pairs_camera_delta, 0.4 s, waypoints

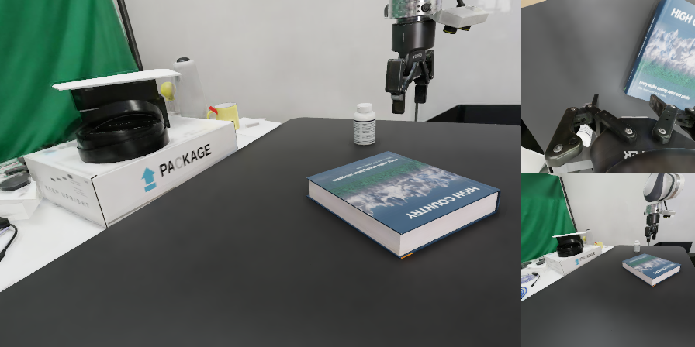R 302 -131 700, 12 92 38, -72 34 -61, 90. Camera 326, -12 -91 -40

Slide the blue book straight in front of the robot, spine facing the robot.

position x=+51 y=+99 z=-163 rotation rx=+1.3 ry=+0.3 rz=-0.1 grip=-1
